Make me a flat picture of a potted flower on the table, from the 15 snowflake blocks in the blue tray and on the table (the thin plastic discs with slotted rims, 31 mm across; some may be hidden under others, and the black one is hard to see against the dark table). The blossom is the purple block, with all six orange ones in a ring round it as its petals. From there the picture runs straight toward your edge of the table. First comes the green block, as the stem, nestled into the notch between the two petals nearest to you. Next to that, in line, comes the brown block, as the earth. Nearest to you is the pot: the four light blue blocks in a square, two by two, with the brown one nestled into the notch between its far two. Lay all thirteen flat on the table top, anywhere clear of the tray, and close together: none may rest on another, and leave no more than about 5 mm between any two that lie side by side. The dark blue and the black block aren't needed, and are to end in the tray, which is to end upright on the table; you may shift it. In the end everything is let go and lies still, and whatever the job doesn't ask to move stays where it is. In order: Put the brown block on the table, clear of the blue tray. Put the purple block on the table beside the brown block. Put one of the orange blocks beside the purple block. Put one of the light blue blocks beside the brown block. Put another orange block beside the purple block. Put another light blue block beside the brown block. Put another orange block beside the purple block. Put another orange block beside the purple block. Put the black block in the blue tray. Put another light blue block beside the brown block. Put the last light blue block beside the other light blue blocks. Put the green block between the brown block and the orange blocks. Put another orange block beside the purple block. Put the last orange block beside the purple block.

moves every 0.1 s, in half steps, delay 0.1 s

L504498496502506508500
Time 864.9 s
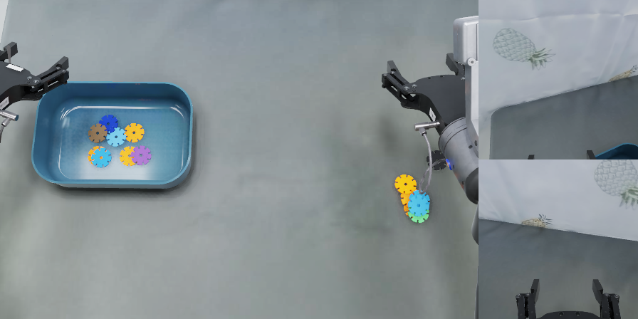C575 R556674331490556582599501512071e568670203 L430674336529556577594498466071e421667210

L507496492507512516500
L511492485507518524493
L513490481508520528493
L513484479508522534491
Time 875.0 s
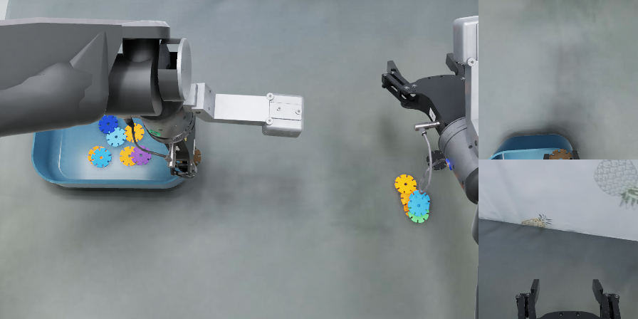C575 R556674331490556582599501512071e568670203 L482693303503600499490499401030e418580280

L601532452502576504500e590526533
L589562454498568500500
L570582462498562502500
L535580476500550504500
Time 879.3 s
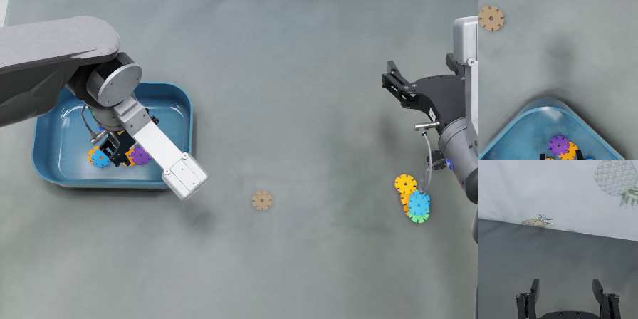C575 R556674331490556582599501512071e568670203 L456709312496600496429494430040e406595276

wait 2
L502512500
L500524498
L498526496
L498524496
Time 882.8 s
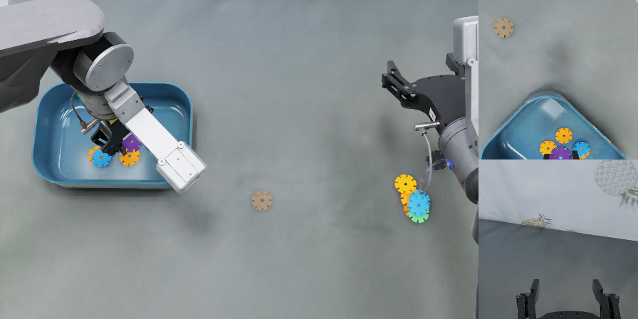C575 R556674331490556582599501512071e568670203 L457697312496600496429494429030e403591273

L603486512502506498500
L627484512502506498500
L641488513502508498500
L643496513502508496500
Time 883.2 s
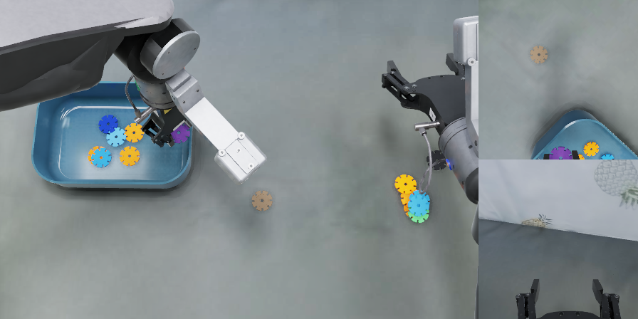C575 R556674331490556582599501512071e568670203 L478694314497600497427496431030e415592281

L631534510502506496500
L617568509504506498500e610548525
L574590501502506500500e583554515
L538592498500506500500
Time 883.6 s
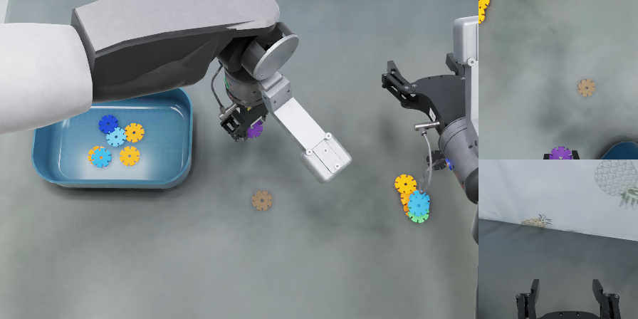C575 R556674331490556582599501512071e568670203 L502701317500600500424500435030e435598287

L510574497
L504552494
L500528498
L500516498
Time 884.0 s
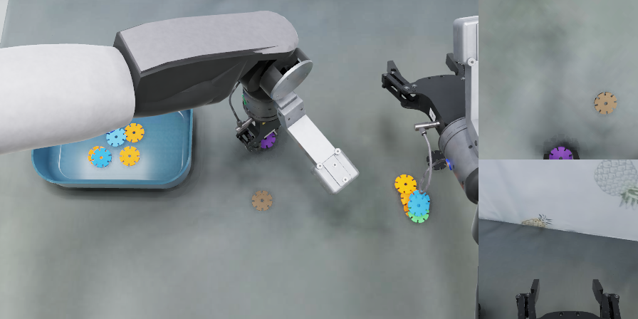C575 R556674331490556582599501512071e568670203 L505713317500600499423499436030e441605287

L500508498
L500506498
L500504498
L500504498
L500504498
L500504498
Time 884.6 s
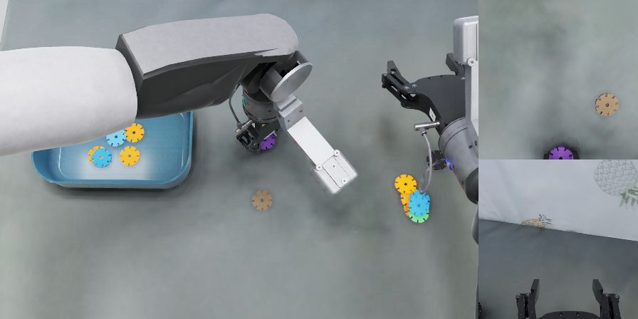C575 R556674331490556582599501512071e568670203 L505714317500600499423499436030e442606287

hold
hold
hold
hold
L500500500502500500514
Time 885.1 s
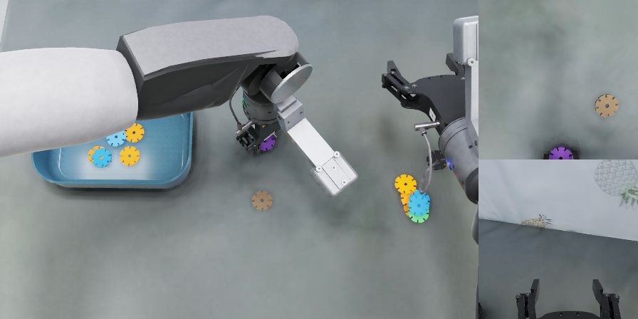C575 R556674331490556582599501512071e568670203 L505714317500600499423499436030e442606287

hold
L500500498500500500496
L498498502500500500491
L498498502500500500493
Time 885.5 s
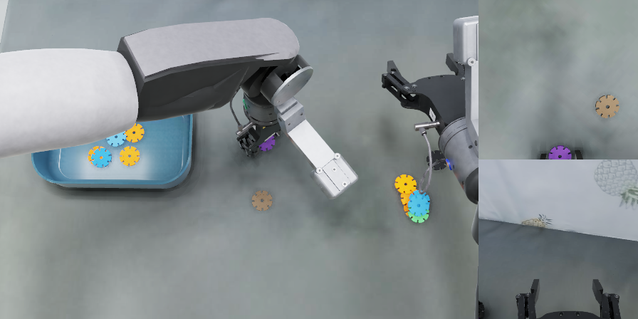C575 R556674331490556582599501512071e568670203 L505715317500600500423500436035e442606287

L500500502
hold
hold
L496472498500500500509
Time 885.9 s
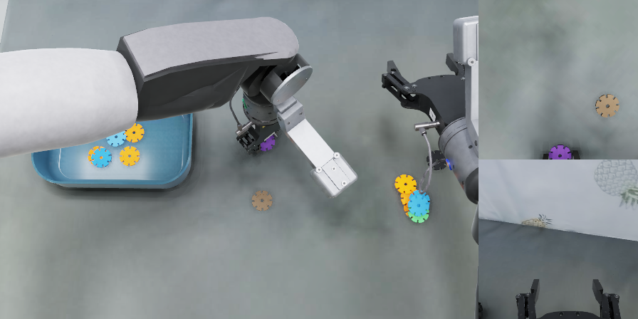C575 R556674331490556582599501512071e568670203 L505715317500600500423500436032e441606287

L492446498500502500509
L464418500502504498506
L436406498
L401428494500504500500
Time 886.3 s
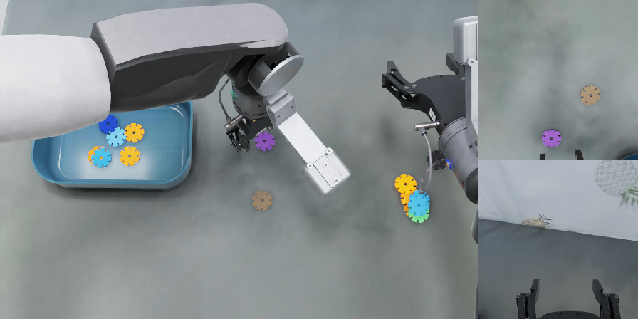C575 R556674331490556582599501512071e568670203 L500704316500600500422499437040e434599287

L385454491
L369480486500504500500
L369492486500504500500
L371510484500504500500
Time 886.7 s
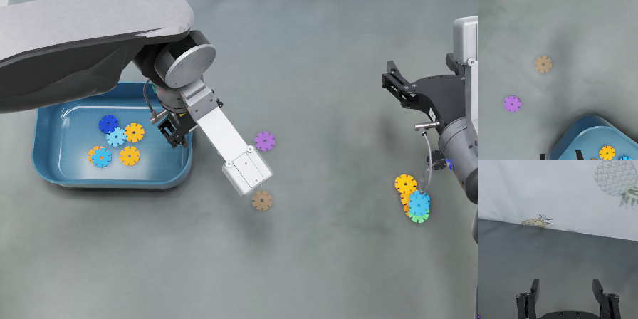C575 R556674331490556582599501512071e568670203 L477696314500600500420500440040e414591280

L375520486500504500500
L403544486
L433564492500502500500
L467562490e483544491
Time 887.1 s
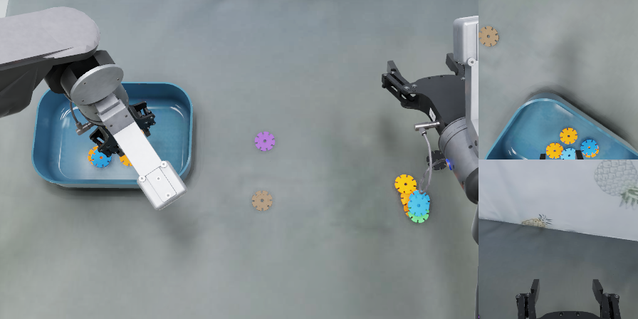C575 R556674331490556582599501512071e568670203 L455701312500600501418500443040e400591272

L484548493e490542497
L500524496
L500510498
hold
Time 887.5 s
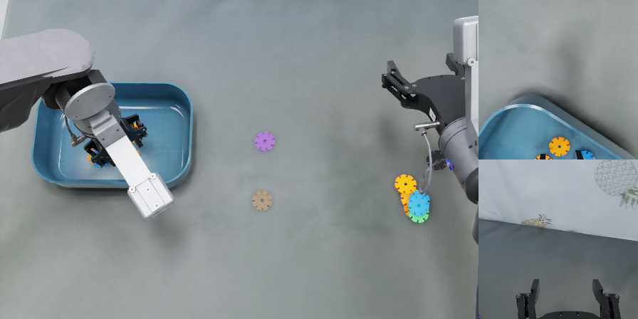C575 R556674331490556582599501512071e568670203 L452709311499600500418499443040e399597271

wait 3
L500514500
L500526500
L500528498
L500524496
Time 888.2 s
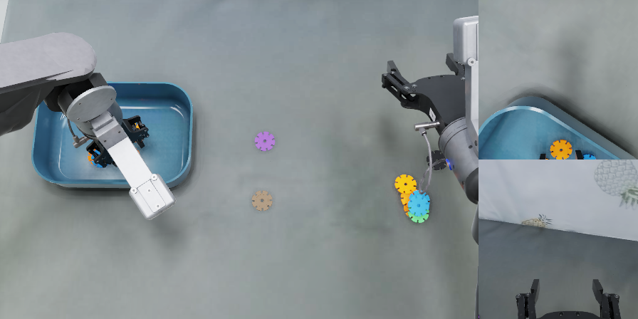C575 R556674331490556582599501512071e568670203 L452712312500600500418500443040e399598271

L500518498
L500514498
L500508498500500500495e498514498
L500506498500500500495e496512496
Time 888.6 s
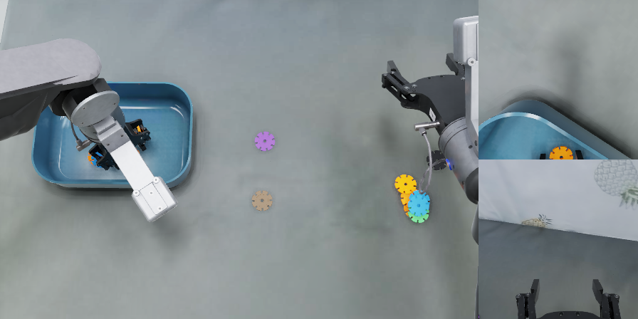C575 R556674331490556582599501512071e568670203 L452715312500600500418500443039e400600272

L500506496498500500486
L500504496498500500489
L498504496498500500493
L498504494498500500495
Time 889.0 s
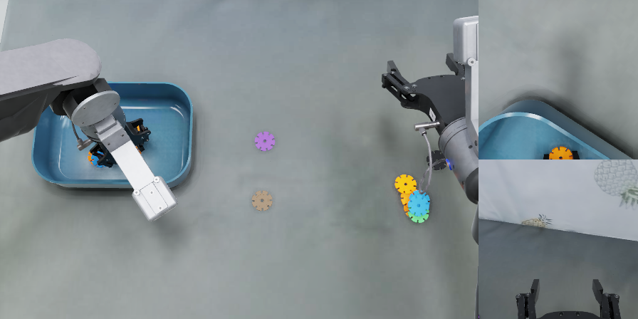C575 R556674331490556582599501512071e568670203 L452715312500600500418501443030e400601272

L498504494500500500495
L500504494500500500495
L500482494498500502505
L498462494
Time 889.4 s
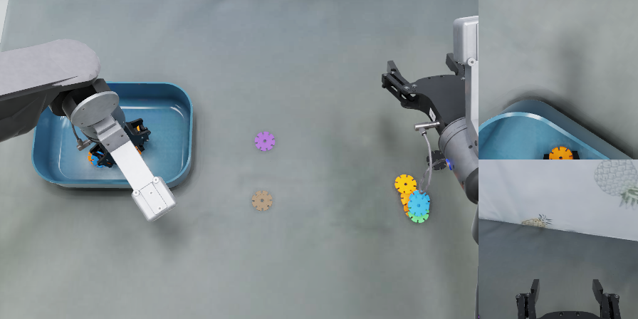C575 R556674331490556582599501512071e568670203 L452715312500600500418500443030e399600271

L500438502
L502426504
L504428504
L502436504
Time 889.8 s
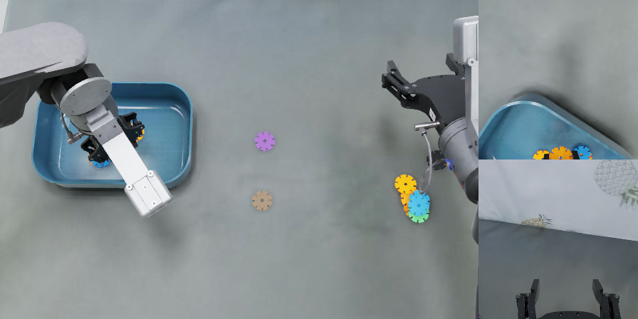C575 R556674331490556582599501512071e568670203 L452704311499600499418499443030e397596269

L502462504
L502484504
hold
hold
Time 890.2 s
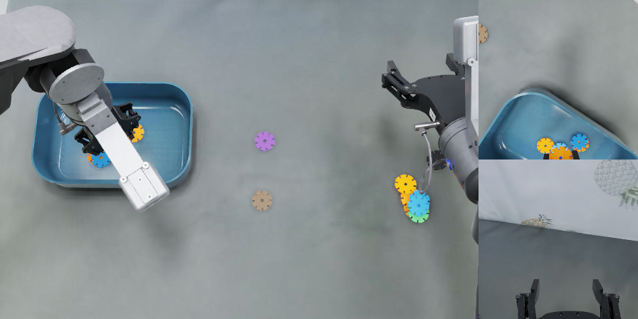C575 R556674331490556582599501512071e568670203 L452698312500600500418500443030e396593268

L528494498500498500500
L556492497
L596486496502500498500
L620486491500498500500
L634486490
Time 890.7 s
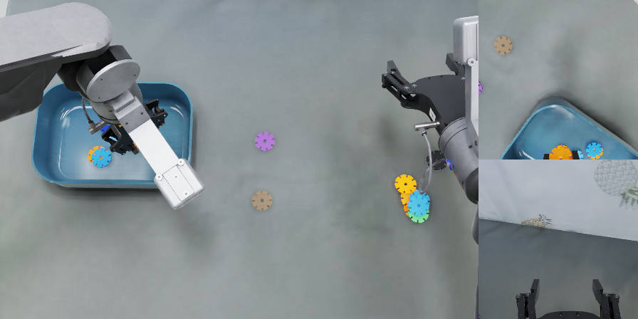C575 R556674331490556582599501512071e568670203 L465696311500600500419500441030e403593273

L634486494500498500500
L632498494
L634510494500498500500
L618546491498496500500e610530533
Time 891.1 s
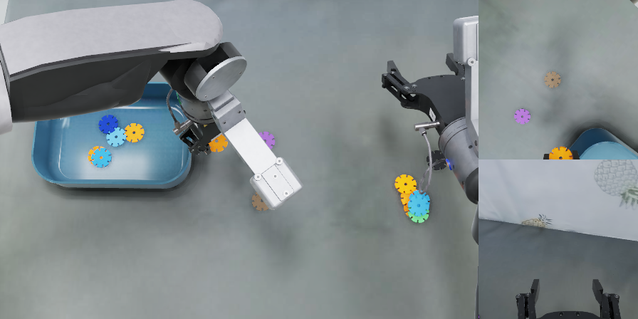C575 R556674331490556582599501512071e568670203 L491694310500600500421500439030e421595283

L604574494e606546524
L560586494500496502500
L532582494
L510560495
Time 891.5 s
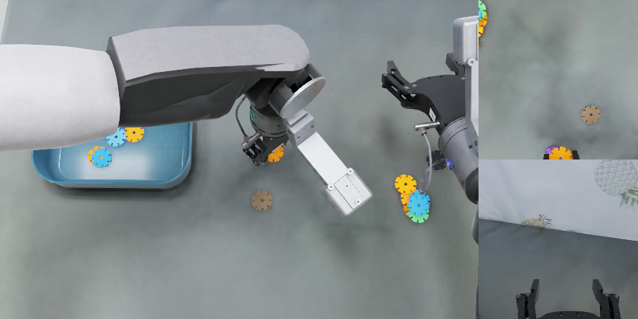C575 R556674331490556582599501512071e568670203 L508706310500600500423501437030e438603287

L504542496
L502522498
L500514498
L502506498
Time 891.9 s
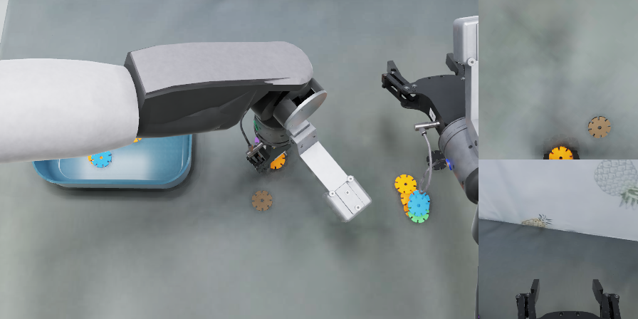C575 R556674331490556582599501512071e568670203 L509713309500600500423500436030e441608287

L502506498
L502504500
hold
hold
